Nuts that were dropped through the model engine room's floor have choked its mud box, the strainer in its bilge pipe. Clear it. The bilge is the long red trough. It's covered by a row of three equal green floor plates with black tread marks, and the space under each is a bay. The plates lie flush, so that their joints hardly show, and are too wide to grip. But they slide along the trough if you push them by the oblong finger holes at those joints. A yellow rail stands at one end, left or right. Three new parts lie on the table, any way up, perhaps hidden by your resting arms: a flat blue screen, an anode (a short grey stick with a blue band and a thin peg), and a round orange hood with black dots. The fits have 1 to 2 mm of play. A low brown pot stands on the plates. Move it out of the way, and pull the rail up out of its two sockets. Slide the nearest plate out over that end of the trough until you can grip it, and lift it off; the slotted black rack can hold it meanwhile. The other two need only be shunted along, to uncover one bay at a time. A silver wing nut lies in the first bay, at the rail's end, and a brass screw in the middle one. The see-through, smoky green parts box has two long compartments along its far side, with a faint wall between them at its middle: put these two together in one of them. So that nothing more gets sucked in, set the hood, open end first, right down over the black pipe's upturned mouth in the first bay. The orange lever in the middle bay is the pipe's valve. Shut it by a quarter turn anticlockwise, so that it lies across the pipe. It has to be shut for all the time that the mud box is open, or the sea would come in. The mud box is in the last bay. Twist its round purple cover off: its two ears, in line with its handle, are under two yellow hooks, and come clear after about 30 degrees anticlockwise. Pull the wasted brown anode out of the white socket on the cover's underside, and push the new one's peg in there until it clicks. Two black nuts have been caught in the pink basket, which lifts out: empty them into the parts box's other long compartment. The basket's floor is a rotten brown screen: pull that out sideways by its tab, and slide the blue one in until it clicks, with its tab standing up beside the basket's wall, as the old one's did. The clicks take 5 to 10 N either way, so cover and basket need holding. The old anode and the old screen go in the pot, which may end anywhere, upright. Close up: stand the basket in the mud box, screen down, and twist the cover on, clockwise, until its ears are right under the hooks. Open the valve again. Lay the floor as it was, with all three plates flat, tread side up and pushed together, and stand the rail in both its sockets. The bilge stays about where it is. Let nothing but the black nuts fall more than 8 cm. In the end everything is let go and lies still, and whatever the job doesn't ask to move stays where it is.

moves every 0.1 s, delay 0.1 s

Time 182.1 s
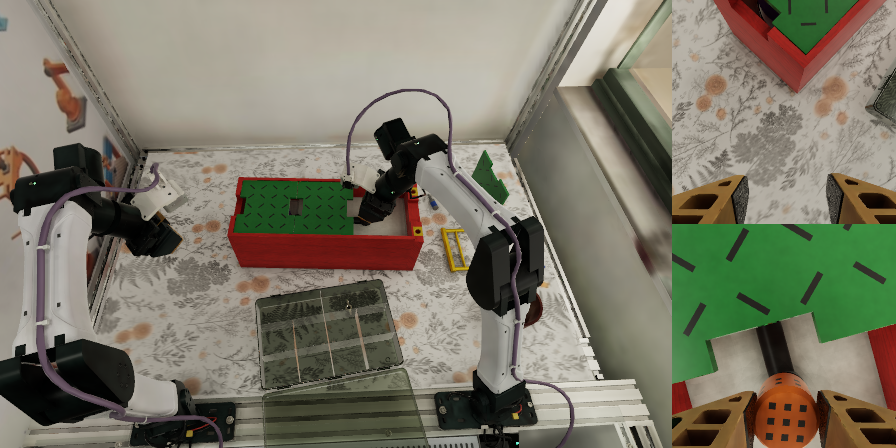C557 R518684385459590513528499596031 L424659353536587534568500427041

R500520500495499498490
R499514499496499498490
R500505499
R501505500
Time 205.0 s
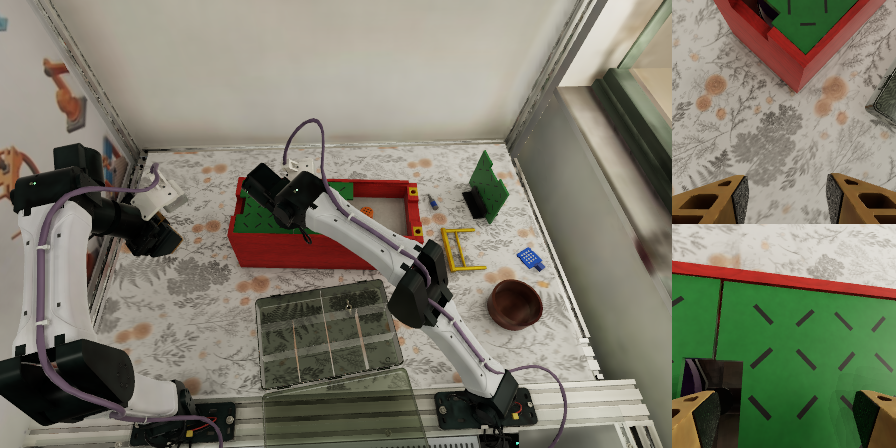C557 R490678386516573566598480499069 L424659353536587534568500427041

R501503503
R501506503
R501509502
R501510502
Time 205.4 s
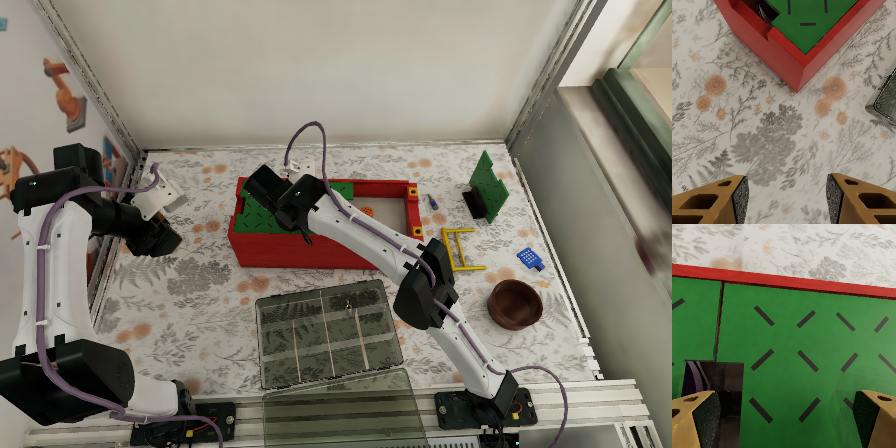C557 R489678387514572568598482498069 L424659353536587534568500427041

R502512501
R502512501
R502512500
R502512500498500497500
